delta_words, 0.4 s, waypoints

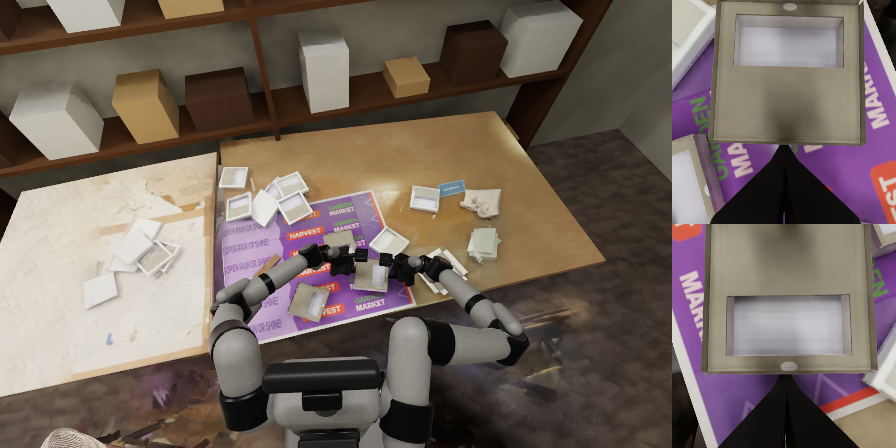R 164 1161 538, -51 86 6, 13 1 99, 0. L 28 1153 559, 52 85 -5, -10 0 -99, 0. Camera 1212, -2 83 55, 100 3 0

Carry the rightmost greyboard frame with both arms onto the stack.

R left 57 up 5 near 18 tipaway 1 cw 1 tipleft 1 L left 40 up 2 near 17 cw 3 tipright 1
